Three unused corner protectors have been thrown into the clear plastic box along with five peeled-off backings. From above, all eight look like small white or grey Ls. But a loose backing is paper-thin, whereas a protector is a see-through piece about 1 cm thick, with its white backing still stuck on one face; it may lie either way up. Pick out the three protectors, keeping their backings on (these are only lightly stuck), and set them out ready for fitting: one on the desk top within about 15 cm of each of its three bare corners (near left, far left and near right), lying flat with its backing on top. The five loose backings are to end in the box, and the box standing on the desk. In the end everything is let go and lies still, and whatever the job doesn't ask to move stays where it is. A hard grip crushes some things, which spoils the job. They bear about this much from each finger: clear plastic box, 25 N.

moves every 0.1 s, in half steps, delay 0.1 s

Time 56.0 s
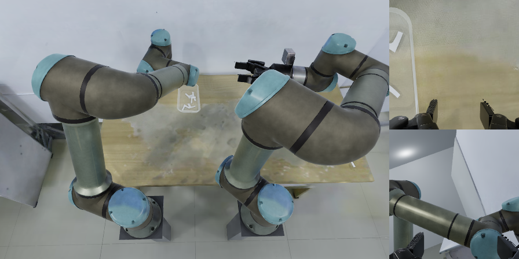C561 R527646386401490505501537593087 L465734438496600506401495513055

L631492447488564497500
L599490458491548496500
L561494471496530499500
L529496488499512497500
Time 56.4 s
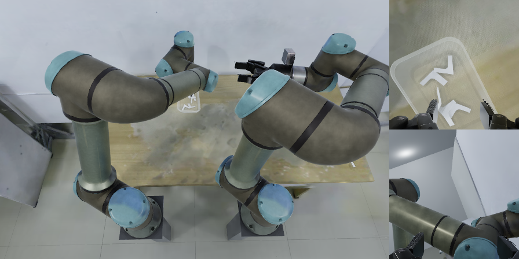C561 R527646386401490505501537593087 L487732429499600500413499549055

L508498497
hold
hold
hold
